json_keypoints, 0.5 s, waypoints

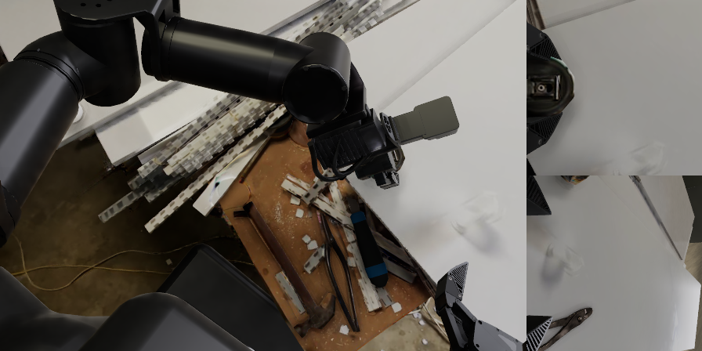R 379 -239 313, 81 9 -57, 14 -99 4, 103. L 468 -19 193, 37 -26 -89, -61 -79 -2, 55. Camera 169 23 943, 18 15 -97, 63 -78 0
{"right": {"points": [281.0, -249.8, 381.5, 369.9, -178.1, 309.9, 387.3, -299.7, 315.3]}, "left": {"points": [424.0, 12.0, 300.4, 445.6, -49.1, 192.7, 491.2, 10.5, 194.1]}}

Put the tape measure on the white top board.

{"left": {"points": [424.8, 12.3, 288.6, 452.3, -41.4, 181.1, 486.1, 3.4, 182.1]}}
